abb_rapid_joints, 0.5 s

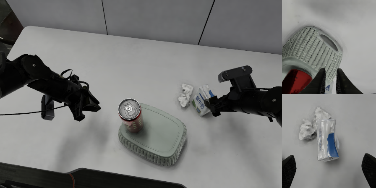R joints 6 91 -54 28 31 -48, 371 -221 144, 47 30 -83, 52 -85 -1, 84. L joints -11 86 -52 -39 51 -106, 278 144 146, 12 -52 -84, 88 44 -15, 13. Camera 34 -39 710, 48 9 -87, 18 -98 0
T_ROB_R: MoveAbsJ [5.5,91.0,-54.4,27.7,30.9,-47.6], vmax, fine, tool0;
T_ROB_R: g_MoveTo 83.6;
T_ROB_L: MoveAbsJ [-11.3,86.2,-52.2,-39.0,51.5,-105.9], vmax, fine, tool0;
T_ROB_L: g_MoveTo 12.7;

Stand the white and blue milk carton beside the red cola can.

T_ROB_R: MoveAbsJ [5.9,100.6,-56.1,38.3,26.8,-63.8], vmax, fine, tool0;
T_ROB_R: g_MoveTo 83.8;
T_ROB_L: g_MoveTo 11.8;
